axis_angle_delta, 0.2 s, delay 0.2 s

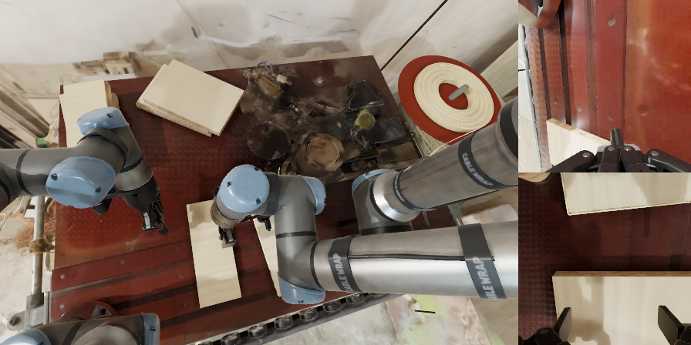R 196 8 56, 0 18 -98, -100 0 0, 88. L 203 154 74, -57 -9 -82, 82 0 -57, 0. Camera 88 0 747, 31 -18 -93, -23 -97 11

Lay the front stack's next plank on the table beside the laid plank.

right position: 2.9 1.9 1.0; rotation: -0.27 0.15 0.95 0.2
left position: 2.7 1.9 0.9; rotation: 0.15 0.99 -0.07 0.2
